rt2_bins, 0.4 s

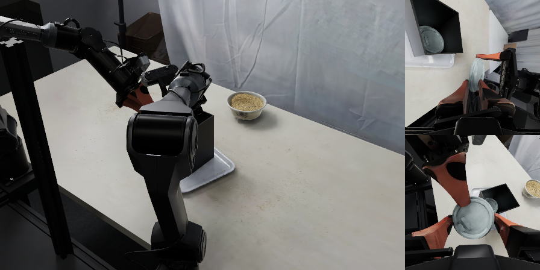R 224 -60 213, 22 58 -78, 95 -31 4, 91. L 221 -10 226, 10 -79 -60, -9 -61 79, 18. Camera -454 -725 834, 63 52 -57, 63 -78 -1

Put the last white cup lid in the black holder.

0 127 127 130 128 128 128 0 128 128 128 128 128 128 218
